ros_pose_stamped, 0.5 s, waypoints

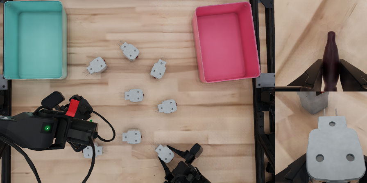R -186 -103 24, 53 63 -57, 76 -66 -2, 42. L -66 196 38, -1 0 -100, -81 -58 0, 16. Camera -3 3 700, 4 -2 -100, -1 -100 2
right_pose: {position: {x: -0.1862, y: -0.1028, z: 0.0238}, orientation: {x: -0.808, y: -0.364, z: -0.419, w: 0.200}}
right_gripper: {position: 0.0417}
left_pose: {position: {x: -0.0660, y: 0.1964, z: 0.0379}, orientation: {x: 0.889, y: -0.458, z: -0.003, w: 0.001}}
left_gripper: {position: 0.0163}

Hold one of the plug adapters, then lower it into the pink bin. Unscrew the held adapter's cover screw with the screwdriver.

right_pose: {position: {x: -0.1864, y: -0.1029, z: 0.0237}, orientation: {x: -0.808, y: -0.364, z: -0.419, w: 0.200}}
right_gripper: {position: 0.0347}
left_pose: {position: {x: -0.0836, y: 0.1476, z: 0.1197}, orientation: {x: 0.747, y: -0.639, z: 0.071, w: 0.169}}
left_gripper: {position: 0.0093}
